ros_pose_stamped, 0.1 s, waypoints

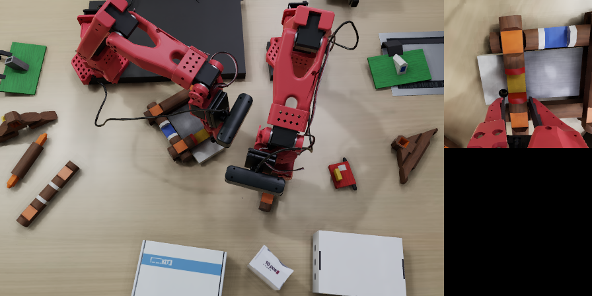R 130 25 25, 1 -2 -100, -89 -46 0, 29. L 218 129 14, -1 0 -100, -30 -96 0, 34. Camera 408 37 641, -36 1 -93, 4 100 -1
right_pose: {position: {x: 0.1304, y: 0.0249, z: 0.0248}, orientation: {x: 0.853, y: -0.521, z: 0.007, w: 0.005}}
right_gripper: {position: 0.0290}
left_pose: {position: {x: 0.2181, y: 0.1285, z: 0.0141}, orientation: {x: -0.989, y: 0.149, z: 0.004, w: 0.002}}
left_gripper: {position: 0.0336}

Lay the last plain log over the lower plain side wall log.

right_pose: {position: {x: 0.1309, y: 0.0248, z: 0.0247}, orientation: {x: 0.854, y: -0.521, z: 0.007, w: -0.001}}
right_gripper: {position: 0.0293}
left_pose: {position: {x: 0.2194, y: 0.1312, z: 0.0148}, orientation: {x: -0.988, y: 0.152, z: -0.002, w: 0.001}}
left_gripper: {position: 0.0086}
